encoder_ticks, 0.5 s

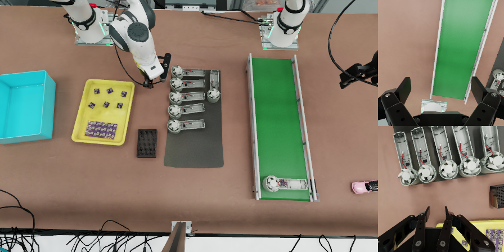R joints 35 11 11 -134 -2 141 -33, 344 -155 95, -5 -1 -100, 99 -16 -5, 45. L joints -2 2 -1 -87 3 86 -11, 551 508 466, -4 5 -100, 12 -99 -6, 88. Camera 885 23 1039, -32 0 -95, -2 100 1
2451,2176,2170,528,2023,3654,1669,45,2030,2073,2042,1057,2079,3025,1927,88

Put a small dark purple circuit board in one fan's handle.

2355,2075,2094,337,2012,3777,1549,46,2030,2073,2042,1057,2079,3025,1927,89
